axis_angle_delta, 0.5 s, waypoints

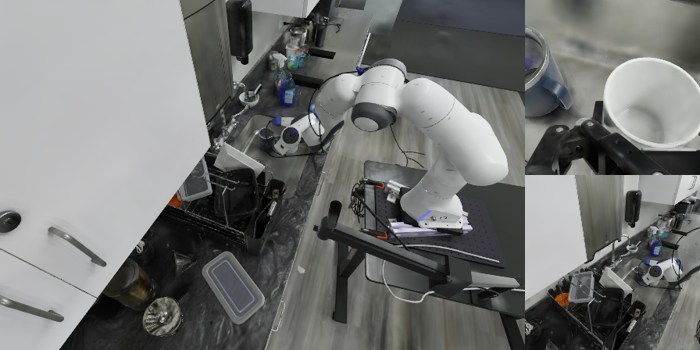R 570 -353 121, 4 -70 -72, -99 -12 6, 79. Camera 479 675 1067, 15 -62 -77, -97 -24 0

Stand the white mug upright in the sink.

position: 0.2 -0.7 -4.5; rotation: -0.98 -0.09 -0.16 9.2; gripper: 3.9
